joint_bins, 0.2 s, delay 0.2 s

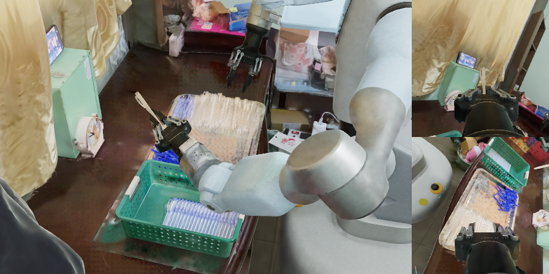R joints -50 28 9 123 -10 -6 -64, 363 -149 126, 22 51 -83, 84 35 43, 49. L joints -10 -18 82 -102 -99 -38 23, 521 167 239, 73 -68 4, -64 -66 38, 9. Camera 183 1083 954, 17 -76 -63, -98 -22 0

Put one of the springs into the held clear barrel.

151 144 109 120 114 143 109 86 128 128 128 128 128 128 128 0
